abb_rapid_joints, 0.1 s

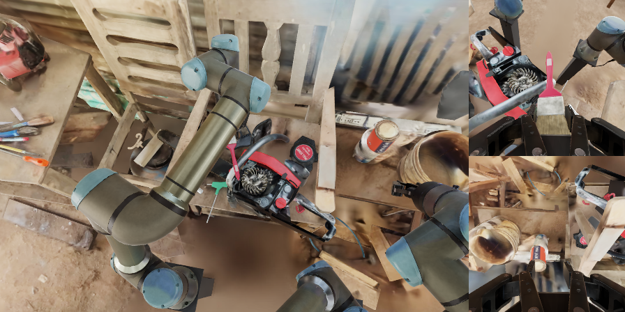R joints 44 -128 110 -96 -70 -41, 375 -359 442, 51 -2 -86, 0 100 -2, 46. L joints 66 -70 62 -58 -103 -47, 503 163 351, -46 -3 -89, -40 90 17, 47. Camera 73 -1 1198, 39 14 -91, 18 -98 -8
T_ROB_R: MoveAbsJ [44.0,-127.9,109.6,-95.7,-69.6,-40.8], vmax, fine, tool0;
T_ROB_R: g_MoveTo 46.0;
T_ROB_L: MoveAbsJ [66.2,-70.4,61.8,-57.8,-102.5,-46.6], vmax, fine, tool0;
T_ROB_L: g_MoveTo 47.4;

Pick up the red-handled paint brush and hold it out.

T_ROB_L: MoveAbsJ [64.0,-73.0,59.0,-59.3,-103.8,-58.3], vmax, fine, tool0;
T_ROB_L: g_MoveTo 7.1;
